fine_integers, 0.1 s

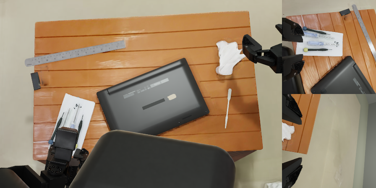R 490 -328 183, 80 22 -56, 27 -96 0, 82. L 196 215 64, 43 0 -90, -24 -96 -12, 32. Camera 109 18 1106, 23 -1 -97, -5 -100 0
48968,-32752,18333,-26448,-3680,-13992,8240,19636,21533,6396,-29780,4002,-6771,3154

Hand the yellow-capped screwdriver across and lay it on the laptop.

48968,-32752,18333,-26448,-3680,-13992,8240,19176,20819,5332,-29514,4166,-6763,2569
